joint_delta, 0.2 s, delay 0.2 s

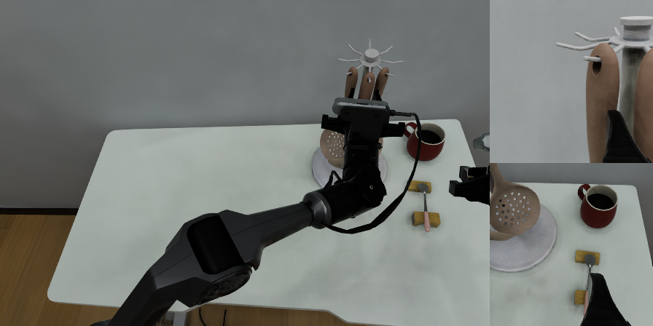R joints 0 65 -35 -9 17 7, 316 -302 343, 75 2 -67, 3 -100 0, 37. L joints -57 142 -114 -71 -54 63, 474 -129 369, 99 -15 2, -15 -99 -2, 37. Camera -1 -3 877, 53 16 -83, 8 -99 -14

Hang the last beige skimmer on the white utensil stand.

R500500500500500500501 L417400687502402425522
